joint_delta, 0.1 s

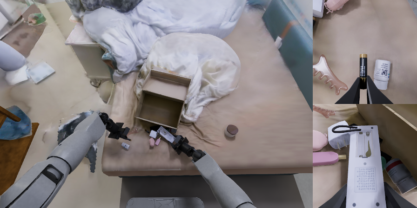R joints -1 -11 25 55 9 21 19, 501 -44 22, 64 65 -40, 75 -64 17, 45. L joints 23 33 -43 -54 -19 -25 69, 496 246 66, -21 -51 -84, -93 37 1, 9. Torso joints -351. Base. Camera 161 61 976, 54 -1 -84, 0 -100 0

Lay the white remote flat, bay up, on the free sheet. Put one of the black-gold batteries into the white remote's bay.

R500500500500500501500487 L500500500500500500500491 B500500500
